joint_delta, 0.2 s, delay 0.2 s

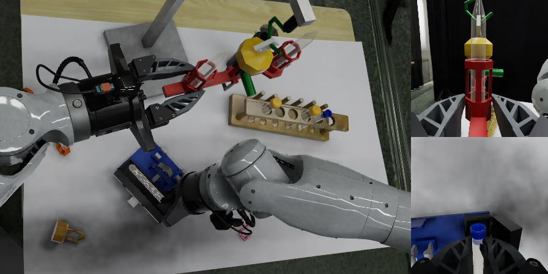R joints -56 -43 6 -105 -96 -47 25, 252 -77 31, 0 27 -96, -62 75 21, 12. L joints 73 -47 -43 -99 -41 -10 -35, 380 -47 300, 26 -96 0, -96 -26 0, 29. Camera 149 203 924, 22 -38 -90, -10 -93 37

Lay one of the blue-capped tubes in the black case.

R524492462517504524489488 L500500500500500500500472
